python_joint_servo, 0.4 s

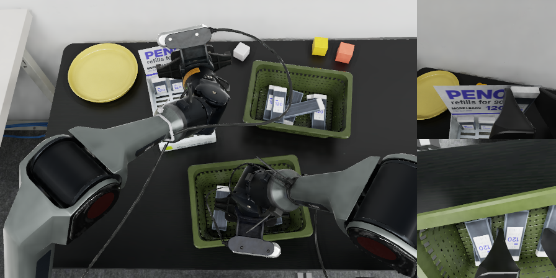R joints 56 114 -50 -5 30 -112, 184 -62 49, 5 -3 -100, 15 99 -2, 48. L joints -42 123 -82 -91 -47 59, 497 51 213, 89 14 -43, 16 -99 1, 31. Camera -3 0 847, 42 2 -91, -2 -100 -4
right.servo_j([0.974, 1.983, -0.876, -0.096, 0.518, -1.952])
right.gripper.move(0.048)
left.servo_j([-0.737, 2.155, -1.439, -1.593, -0.819, 1.028])
left.gripper.move(0.031)

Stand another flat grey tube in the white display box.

right.servo_j([0.975, 2.057, -0.847, -0.141, 0.394, -1.897])
right.gripper.move(0.049)
left.servo_j([-0.748, 2.237, -1.430, -1.534, -0.850, 0.949])
left.gripper.move(0.020)
